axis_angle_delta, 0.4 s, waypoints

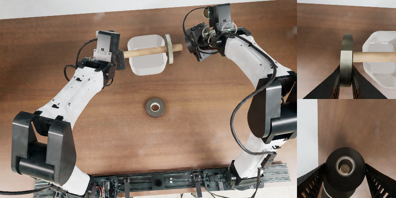R 504 -163 103, 50 27 -83, -75 -35 -56, 76. L 456 149 114, 61 4 -79, 6 -100 0, 17. Camera 60 30 791, 31 -1 -95, -7 -100 -1

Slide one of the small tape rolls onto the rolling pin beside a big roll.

right position: 0.0 0.1 0.1; rotation: 0.62 -0.78 -0.07 0.1; gripper: 3.5
left position: 0.2 0.3 0.3; rotation: 0.54 -0.68 0.50 1.1; gripper: 0.0
